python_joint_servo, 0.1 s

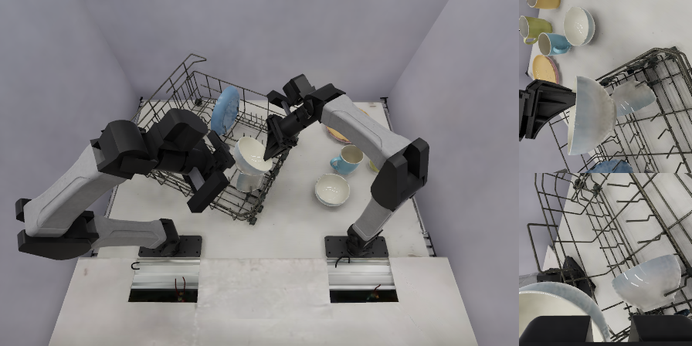R joints 34 96 90 -60 -43 18, 209 -12 232, -14 73 -67, 37 -59 -72, 4. L joints -61 62 89 -80 0 86, 150 120 329, 29 -53 -79, -44 66 -61, 74. Camera -191 10 855, 49 0 -87, 0 -100 0
right.servo_j([0.594, 1.683, 1.575, -1.051, -0.755, 0.311])
right.gripper.move(0.004)
left.servo_j([-1.072, 1.084, 1.559, -1.391, 0.002, 1.502])
left.gripper.move(0.074)

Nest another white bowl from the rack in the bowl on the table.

right.servo_j([0.514, 1.609, 1.590, -1.183, -0.713, 0.198])
right.gripper.move(0.000)
left.servo_j([-1.057, 1.140, 1.595, -1.464, 0.007, 1.368])
